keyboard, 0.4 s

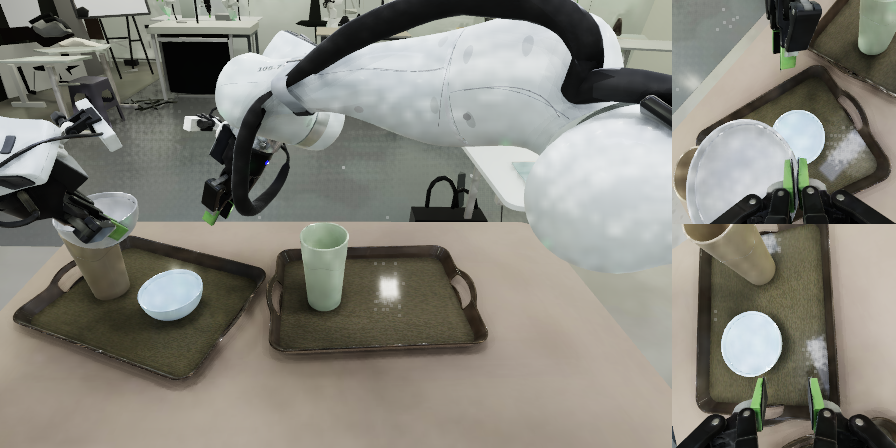R -214 390 616, -49 87 -4, 34 24 91, 40. L -318 324 467, 24 81 53, 71 22 -66, 6. Camera 568, 1 55 83, 100 -2 0

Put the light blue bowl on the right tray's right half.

R> a46 f67 s22 k1 q1 l2 L> a1 x6
